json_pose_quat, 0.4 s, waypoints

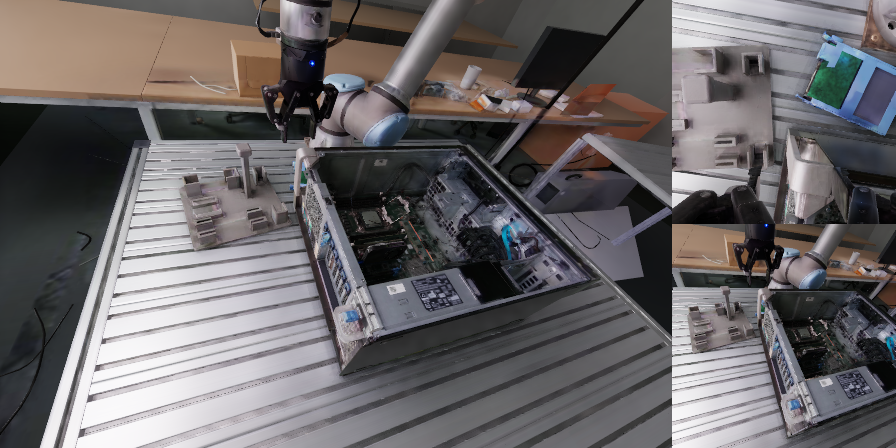R 241 -175 208, 0 1 -100, -16 99 1, 57. Camera 722 -295 496, -60 32 -73, 29 94 18
{"arm": {"position": [0.241, -0.175, 0.208], "rotation": [0.002, -0.082, 0.997, 0.007], "gripper": 0.057}}

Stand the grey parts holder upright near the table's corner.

{"arm": {"position": [0.190, -0.269, 0.203], "rotation": [0.001, -0.100, 0.995, 0.002]}}
